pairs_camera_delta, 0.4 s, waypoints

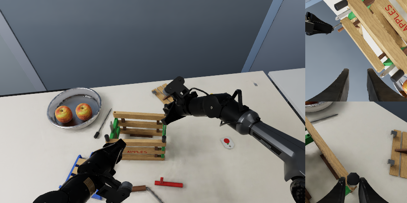R 54 25 706, -51 10 85, 68 -55 48, 14. L -95 130 555, 37 -27 89, -62 64 45, 23. Camera 746, 0 -65 -76

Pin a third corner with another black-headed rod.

R: position x=-1 y=+13 z=+16 rotation rx=-0.4 ry=+0.3 rz=-0.2 grip=-2 | L: position x=+0 y=+0 z=+0 grip=+1
